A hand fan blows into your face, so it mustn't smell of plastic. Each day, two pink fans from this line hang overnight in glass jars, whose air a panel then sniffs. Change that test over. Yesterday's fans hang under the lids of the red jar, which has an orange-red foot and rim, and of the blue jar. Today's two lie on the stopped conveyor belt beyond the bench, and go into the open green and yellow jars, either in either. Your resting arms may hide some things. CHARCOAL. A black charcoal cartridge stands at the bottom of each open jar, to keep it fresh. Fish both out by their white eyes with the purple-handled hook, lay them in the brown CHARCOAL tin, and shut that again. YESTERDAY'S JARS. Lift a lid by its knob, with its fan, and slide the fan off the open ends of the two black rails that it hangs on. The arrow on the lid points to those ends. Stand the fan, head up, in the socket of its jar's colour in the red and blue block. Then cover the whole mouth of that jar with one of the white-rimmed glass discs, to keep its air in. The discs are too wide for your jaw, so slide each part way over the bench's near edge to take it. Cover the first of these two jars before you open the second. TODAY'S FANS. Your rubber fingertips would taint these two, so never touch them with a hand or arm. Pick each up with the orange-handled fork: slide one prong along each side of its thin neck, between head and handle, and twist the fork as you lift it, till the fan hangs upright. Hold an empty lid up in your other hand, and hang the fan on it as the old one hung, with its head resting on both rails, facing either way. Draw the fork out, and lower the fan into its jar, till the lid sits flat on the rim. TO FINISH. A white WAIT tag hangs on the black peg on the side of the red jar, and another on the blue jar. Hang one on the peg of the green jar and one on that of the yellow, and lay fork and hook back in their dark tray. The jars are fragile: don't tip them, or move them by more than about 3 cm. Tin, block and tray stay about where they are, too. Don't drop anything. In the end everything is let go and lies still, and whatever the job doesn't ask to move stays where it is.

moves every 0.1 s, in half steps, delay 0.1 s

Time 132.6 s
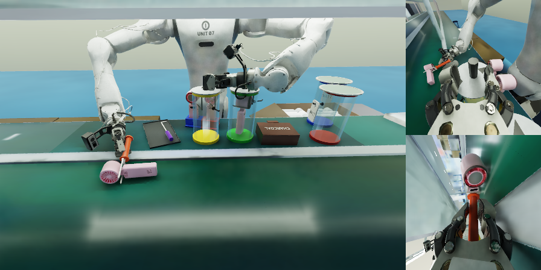C529 R423603392544522413490598520020e379526491 L498545435407508535535500594054e610506461

L475510517
L489508511502502498460
L500500500500500500460
L500500500500500500460
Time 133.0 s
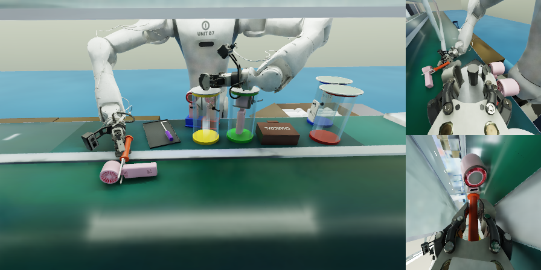C529 R423603392544522413490598520020e379526491 L496545437407508536536500593024e608504459

L502500500500500500477
L502502500500500500478
L500502498500500500478
R502490500496500508490
R504480500493500516490
